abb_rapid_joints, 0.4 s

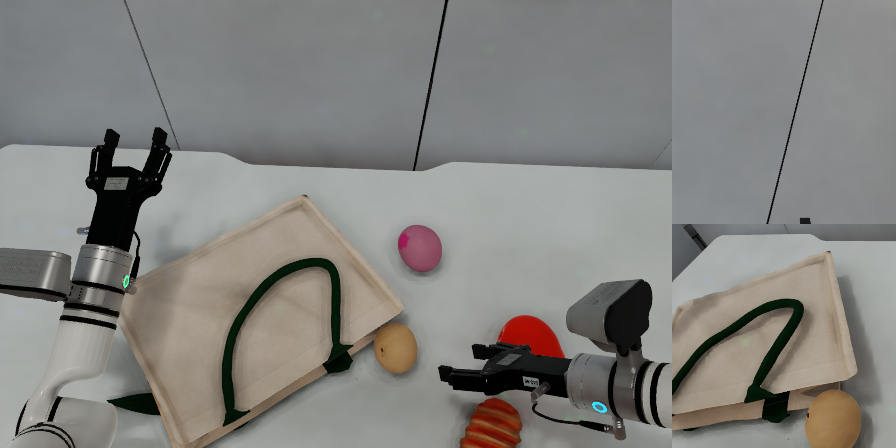R joints 58 72 -19 85 -102 -29 33, 339 -97 104, 31 67 -68, 56 -70 -43, 63. L joints -33 -116 26 2 -131 -73 146, 551 307 245, 97 -9 23, -15 -95 26, 63. Camera 116 51 792, 51 2 -86, 4 -100 0
T_ROB_R: MoveAbsJ [57.6,72.5,-18.5,84.9,-101.7,-29.2,33.1], vmax, fine, tool0;
T_ROB_R: g_MoveTo 63.2;
T_ROB_L: MoveAbsJ [-32.6,-115.8,26.1,1.9,-131.1,-73.4,146.1], vmax, fine, tool0;
T_ROB_L: g_MoveTo 63.2;

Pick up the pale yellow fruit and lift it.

T_ROB_R: MoveAbsJ [53.1,74.9,-9.4,87.5,-84.7,-21.7,8.6], vmax, fine, tool0;
